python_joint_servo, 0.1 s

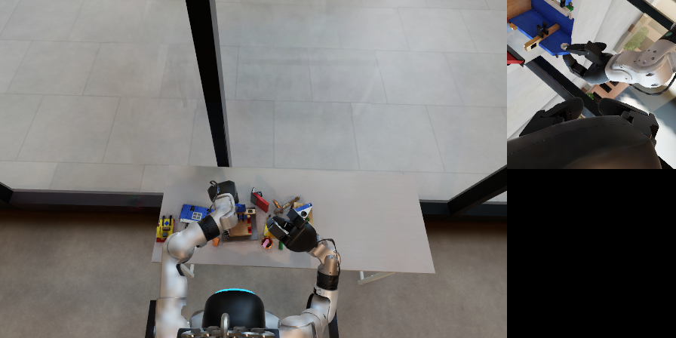R joints -21 -31 -15 -5 -67 -55 -40, 288 -94 292, 63 73 -28, -31 57 76, 19, tips -20 75 128, -20 99 122, -51 43 53. L joints -94 22 -83 29 -44 67 2, 373 19 172, -17 -32 -93, 98 1 -18, 10, tips 19 74 123, 13 85 122, 47 33 51. Camera 31 -30 1110, 45 -1 -89, 0 -100 2
right.servo_j([-0.359, -0.536, -0.266, -0.083, -1.169, -0.964, -0.695])
right.gripper.move(0.019)
right.move_thumb(-0.020, 0.075, 0.128)
right.move_index(-0.020, 0.099, 0.122)
right.move_middle(-0.051, 0.043, 0.053)
left.servo_j([-1.643, 0.378, -1.455, 0.507, -0.770, 1.174, 0.039])
left.gripper.move(0.010)
left.move_thumb(0.019, 0.074, 0.123)
left.move_index(0.013, 0.085, 0.122)
left.move_middle(0.047, 0.033, 0.051)

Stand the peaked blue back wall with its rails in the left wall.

right.gripper.move(0.025)
right.move_thumb(-0.020, 0.076, 0.127)
right.move_index(-0.020, 0.098, 0.122)
left.servo_j([-1.644, 0.377, -1.459, 0.515, -0.771, 1.178, 0.030])
left.gripper.move(0.000)
left.move_index(0.013, 0.086, 0.122)
